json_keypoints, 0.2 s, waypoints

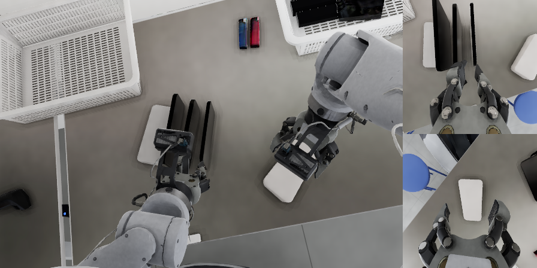R 350 -226 76, -47 34 -81, 58 81 0, 95. L 337 -17 81, 65 -8 -75, -12 -99 0, 17. Camera 153 -196 890, 29 19 -94, 6 -98 -19
{"right": {"points": [407.3, -266.7, 173.7, 317.1, -272.2, 76.2, 383.7, -179.0, 76.5]}, "left": {"points": [258.7, -8.3, 172.0, 334.8, -35.7, 81.4, 339.1, 1.0, 81.5]}}

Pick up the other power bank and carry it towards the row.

{"right": {"points": [407.3, -266.7, 173.7, 317.2, -272.0, 76.2, 383.6, -179.2, 76.5]}, "left": {"points": [249.7, -2.4, 182.5, 326.1, -30.8, 92.6, 331.0, 5.8, 92.7]}}
